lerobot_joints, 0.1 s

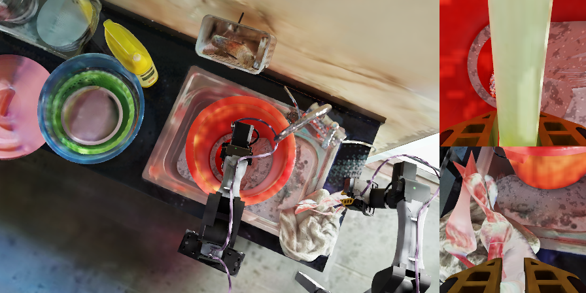R joints 7 115 97 -85 -46 -94, 323 -69 336, -25 69 -68, 97 18 -18, 12. L joints 9 106 59 -32 0 -7, 341 284 183, 18 4 -98, 28 -96 2, 21. Camera 141 263 1675, 13 5 -99, 40 -92 0
{"right_j1.pos": 7.3, "right_j2.pos": 115.4, "right_j3.pos": 97.2, "right_j4.pos": -85.0, "right_j5.pos": -45.8, "right_j6.pos": -94.4, "right_grip.pos": 13, "left_j1.pos": 8.8, "left_j2.pos": 105.7, "left_j3.pos": 58.7, "left_j4.pos": -32.5, "left_j5.pos": -0.2, "left_j6.pos": -7.5, "left_grip.pos": 22}

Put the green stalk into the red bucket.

{"right_j1.pos": 7.3, "right_j2.pos": 115.4, "right_j3.pos": 97.2, "right_j4.pos": -85.0, "right_j5.pos": -45.8, "right_j6.pos": -94.4, "right_grip.pos": 0, "left_j1.pos": 7.0, "left_j2.pos": 111.8, "left_j3.pos": 56.2, "left_j4.pos": -24.1, "left_j5.pos": -1.8, "left_j6.pos": -10.7, "left_grip.pos": 10}
